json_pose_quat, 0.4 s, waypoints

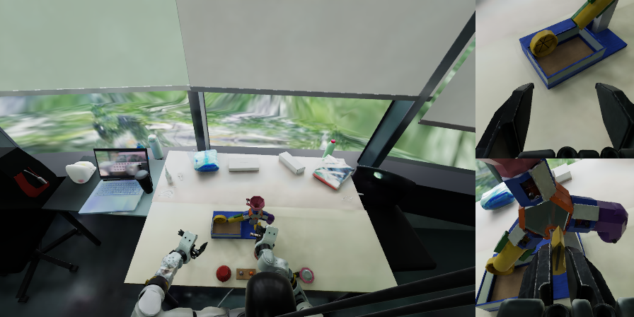R 351 -2 171, 94 12 -33, -1 -93 -36, 9. L 288 233 161, 76 -43 -50, -50 -87 -1, 49. Camera -73 66 1016, 70 4 -71, 6 -100 0
{"right": {"position": [0.351, -0.002, 0.171], "rotation": [0.148, -0.807, 0.108, -0.561], "gripper": 0.009}, "left": {"position": [0.288, 0.233, 0.161], "rotation": [0.124, 0.836, -0.225, 0.486], "gripper": 0.049}}

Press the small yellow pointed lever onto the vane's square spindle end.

{"right": {"position": [0.355, -0.001, 0.172], "rotation": [0.150, -0.806, 0.107, -0.562], "gripper": 0.000}, "left": {"position": [0.287, 0.233, 0.161], "rotation": [0.125, 0.836, -0.225, 0.485], "gripper": 0.050}}
